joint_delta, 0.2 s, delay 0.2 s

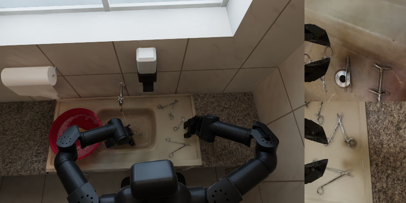R joints -87 -64 111 -118 142 -45 -32, 369 -229 72, 3 24 -97, -99 12 0, 38. L joints -72 37 -101 -101 -108 -63 -5, 359 120 -17, 4 -12 -99, 93 37 -1, 32. Camera 70 -10 1346, 38 -2 -92, -8 -100 -1

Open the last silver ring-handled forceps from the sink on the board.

R484625447414415366558501 L428406511421525420518468
